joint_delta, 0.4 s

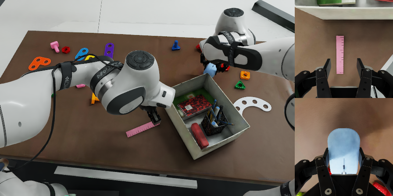R joints -16 26 28 -101 -16 125 -130, 646 -290 55, 1 -2 -100, 49 87 -1, 56. L joints -32 -6 -23 -127 -4 126 10, 328 -9 145, 5 -7 -100, -87 -49 -1, 56. Camera -8 -38 847, 51 6 -86, 9 -100 -2

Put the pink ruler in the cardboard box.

R482432523536556392451459 L505483508464492478530501
